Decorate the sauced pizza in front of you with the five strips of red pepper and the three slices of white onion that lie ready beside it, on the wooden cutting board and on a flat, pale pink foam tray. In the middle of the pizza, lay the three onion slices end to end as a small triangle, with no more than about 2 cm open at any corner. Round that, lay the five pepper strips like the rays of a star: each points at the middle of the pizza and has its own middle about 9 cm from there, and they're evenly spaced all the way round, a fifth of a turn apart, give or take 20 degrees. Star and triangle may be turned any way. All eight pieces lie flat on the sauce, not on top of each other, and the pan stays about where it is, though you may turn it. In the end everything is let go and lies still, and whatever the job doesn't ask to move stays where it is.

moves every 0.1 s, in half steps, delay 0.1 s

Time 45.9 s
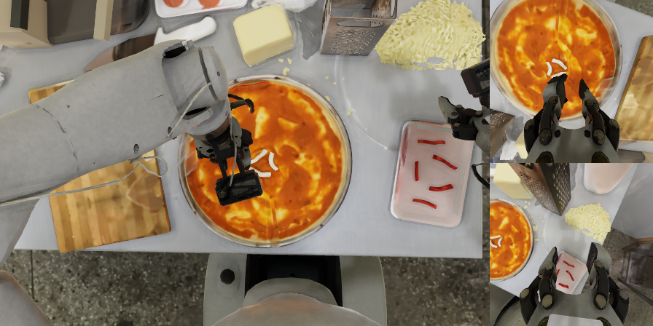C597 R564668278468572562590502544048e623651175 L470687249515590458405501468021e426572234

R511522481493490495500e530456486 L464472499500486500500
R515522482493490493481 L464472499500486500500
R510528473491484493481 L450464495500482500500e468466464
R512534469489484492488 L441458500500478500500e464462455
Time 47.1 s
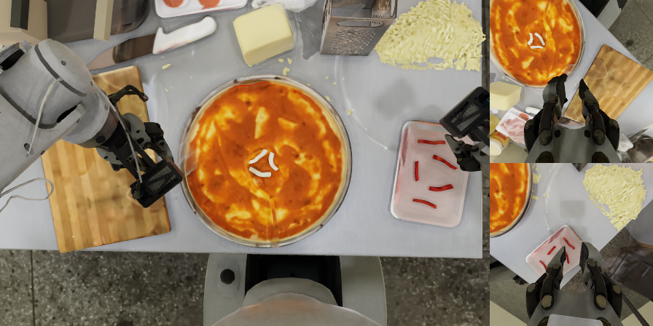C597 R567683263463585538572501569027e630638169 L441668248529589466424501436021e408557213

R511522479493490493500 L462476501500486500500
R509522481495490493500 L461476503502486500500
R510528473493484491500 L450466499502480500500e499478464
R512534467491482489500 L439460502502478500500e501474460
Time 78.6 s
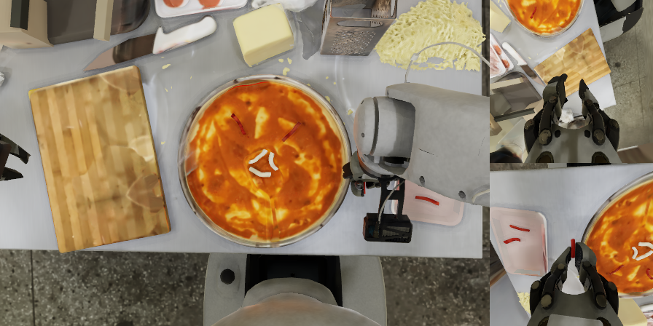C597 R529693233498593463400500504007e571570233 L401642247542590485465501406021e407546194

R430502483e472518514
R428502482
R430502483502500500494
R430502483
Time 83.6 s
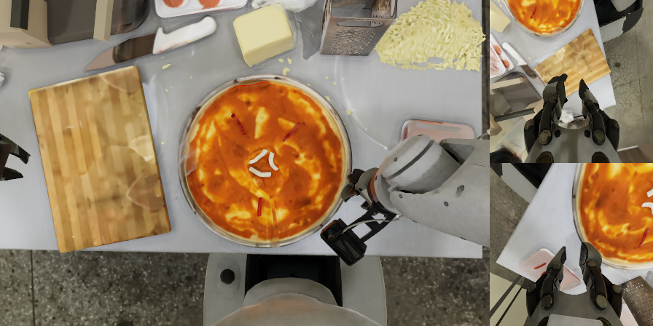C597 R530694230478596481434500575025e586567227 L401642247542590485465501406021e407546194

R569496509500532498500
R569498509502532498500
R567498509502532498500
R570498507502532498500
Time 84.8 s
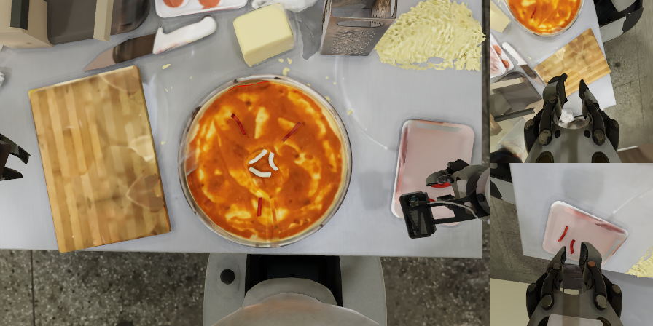C597 R564694236476597495479500598025e611566207 L401642247542590485465501406021e407546194

R518508504502510500500
R514508504502508500500
R512508502500506500500
R512506504500506500500
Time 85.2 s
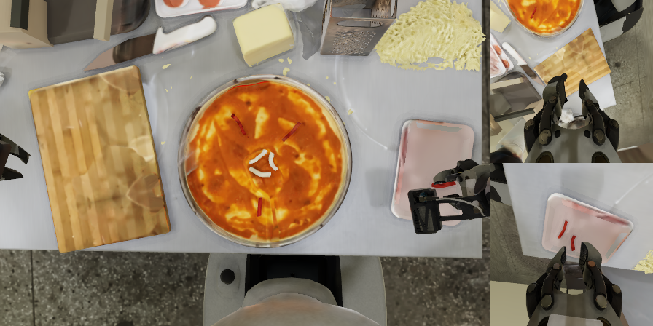C597 R566696237476597497484499599025e612567206 L401642247542590485465501406021e407546194

R512508502500506500500
R512508502500506500500
R510506501
R506504503
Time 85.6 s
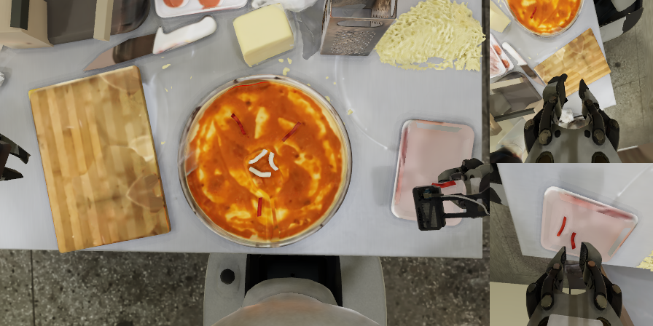C597 R569697237477597498487499599025e613568206 L401642247542590485465501406021e407546194

hold
hold
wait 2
R502512498500502500500
R504524499
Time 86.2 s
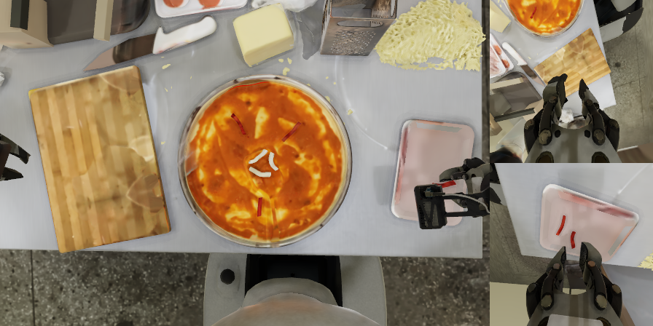C597 R569698238476597498488499599025e613569207 L401642247542590485465501406021e407546194

R504532497
R502532498
R502526498
R500522500
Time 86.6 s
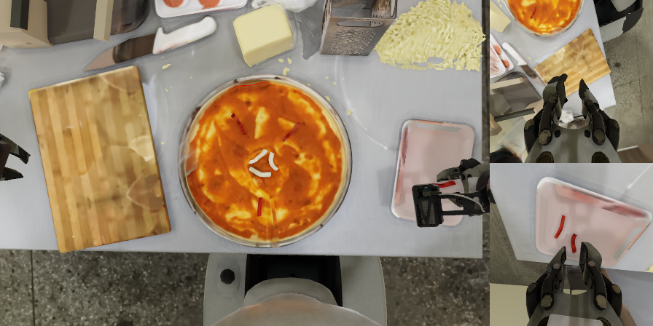C597 R570704237476597498488499599025e614573210 L401642247542590485465501406021e407546194

R500518500
R500514500
R500506502500502498475
R500500502500502498475
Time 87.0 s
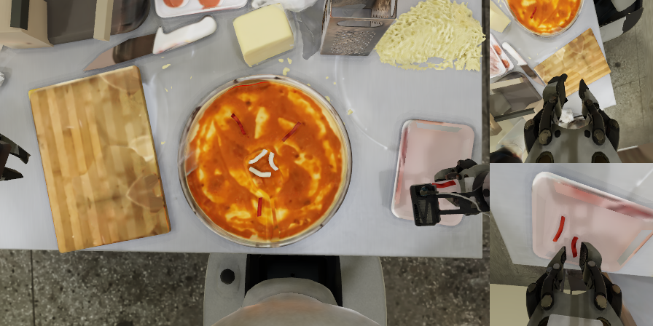C597 R570707237477597498489500599013e615575211 L401642247542590485465501406021e407546194

R498498500500500500487
R498500500500498500492
R498500500500498500492
R498500500500500500492
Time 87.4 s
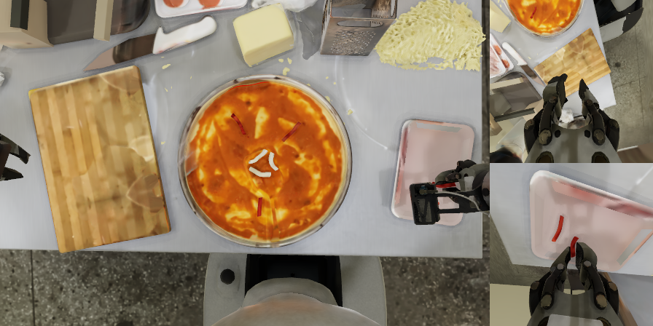C597 R570707237477597498489499599009e614575211 L401642247542590485465501406021e407546194

R498490498
R498480498
R502466500
R502458502
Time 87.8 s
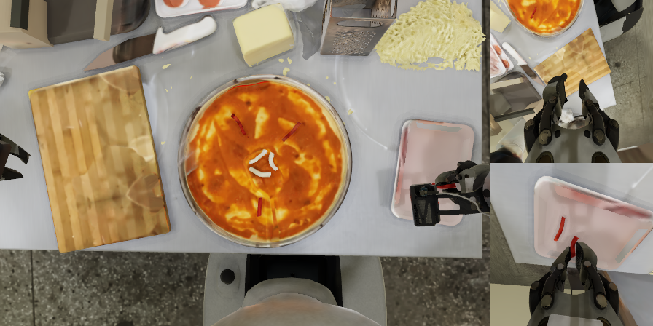C597 R570703237477597497489500599009e614572210 L401642247542590485465501406021e407546194

R501474504
R502492502
hold
hold
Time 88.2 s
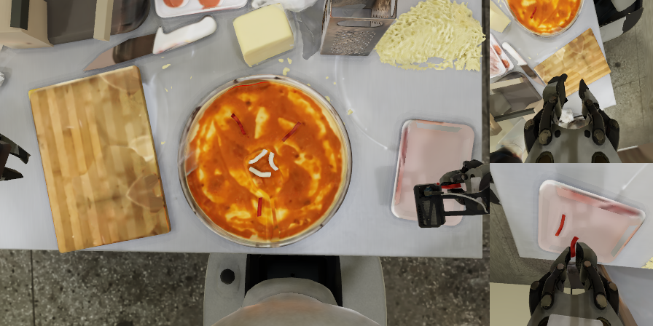C597 R570700237477597498489499599009e614569207 L401642247542590485465501406021e407546194

hold
R494484499
R488468500
R467470504502506500492
R447480507502510500492
R435488504500508500492
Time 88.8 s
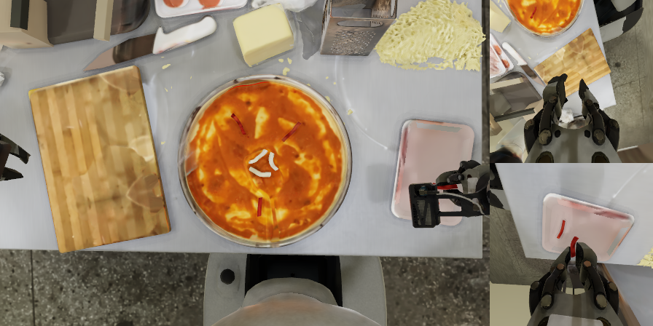C597 R565695238477597499493499600009e612566206 L401642247542590485465501406021e407546194

R433494501500508500492
R434500499500510500492
R434502499500510500492
R434502499498510500492
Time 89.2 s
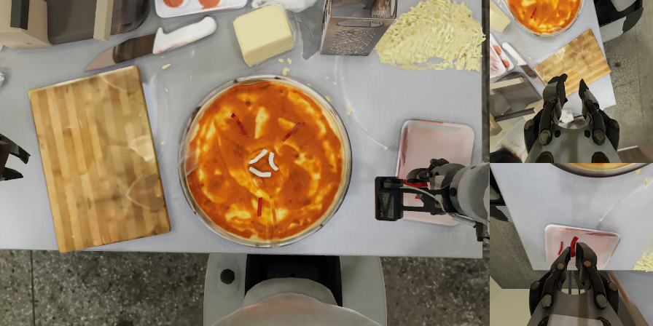C597 R552694239476597502502499600009e607566213 L401642247542590485465501406021e407546194

R432502499498510500492e477518539
R433502501500510498492e477520539
R431500501500512500492
R431500501500510500492
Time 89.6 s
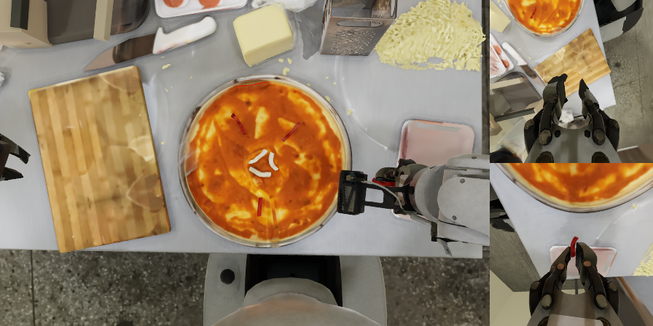C597 R537694240477597504513499599009e600569221 L401642247542590485465501406021e407546194

R433502503500510500492
R433502503500512500492
R433502503500512500492e467526536
R431502501500510500492e467530536
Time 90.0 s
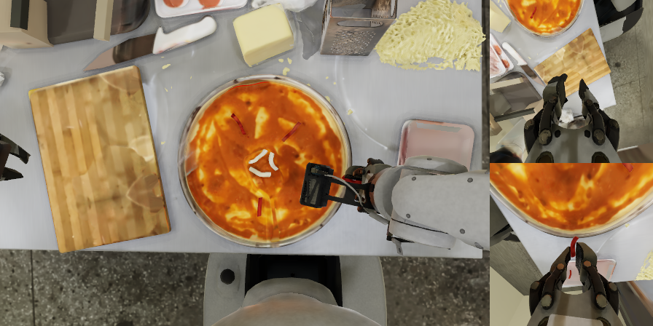C597 R525694241478597506521499598009e593572228 L401642247542590485465501406021e407546194

R429502501500510502492
R431510501500510502492
R437516502500510500492
R460512499
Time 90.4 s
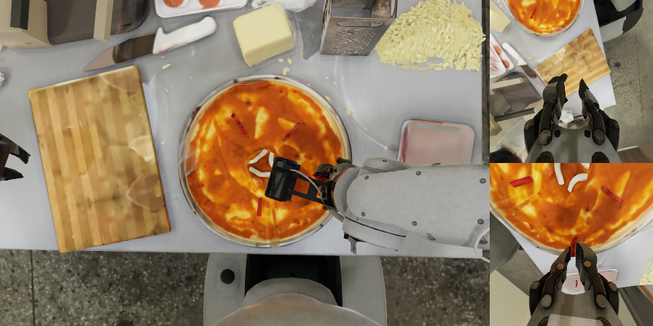C597 R510695242478597508531499595009e584578235 L401642247542590485465501406021e407546194

R472518498500502500492
R475526503500506500492e481536520
R474526501e483538520
R480520497498504500492
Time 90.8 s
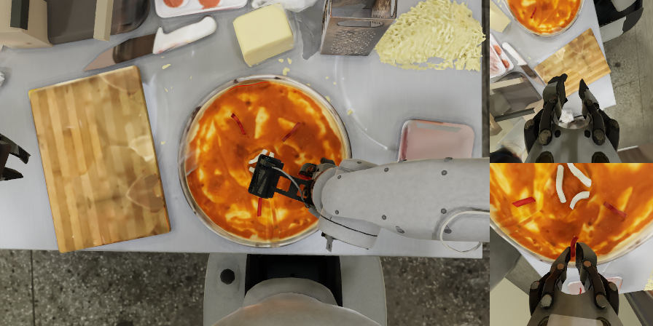C597 R505699242478597509533499594009e579582238 L401642247542590485465501406021e407546194

R488518500
R494518501
R498516502
R500514502
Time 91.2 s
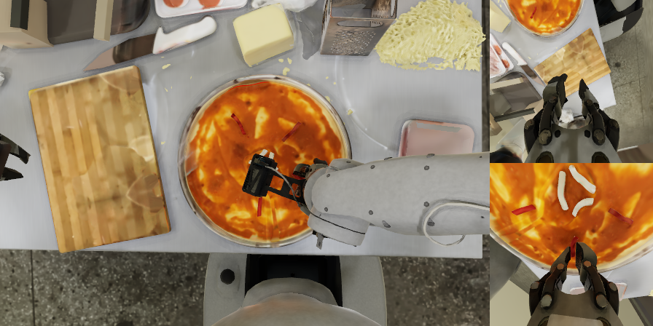C597 R504703241478597508534499594009e577586240 L401642247542590485465501406021e407546194

R500512502
R500514502
R500510502
R502508502
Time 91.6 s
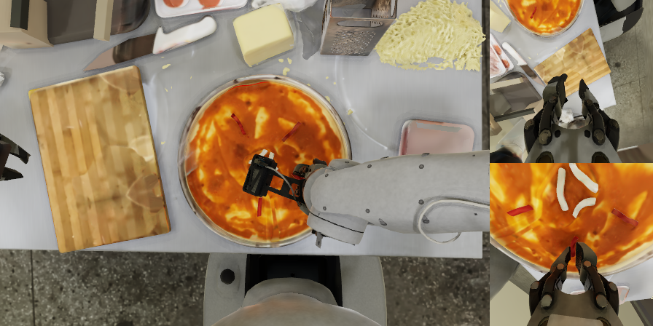C597 R503705241478597508534500594009e576588241 L401642247542590485465501406021e407546194

R500508502
R500506502500500500514
R500502502500500500510
R501500504500500500507
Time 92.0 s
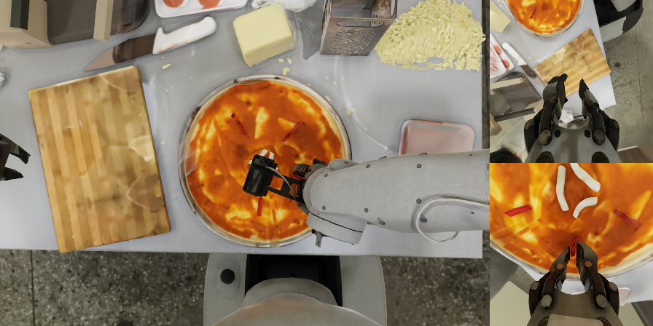C597 R503706241478597508534499594018e576588241 L401642247542590485465501406021e407546194

R502500502
R501500504
hold
R502480502500502500508
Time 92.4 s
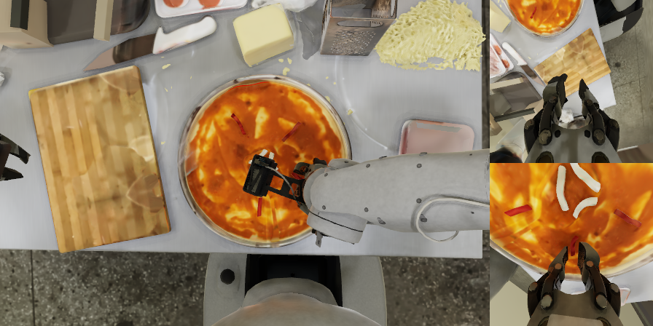C597 R503706242478597508534500594018e577587241 L401642247542590485465501406021e407546194

R504462501500500502508
R519450496499498504505
R537448493499500504500
R556460491497502506500
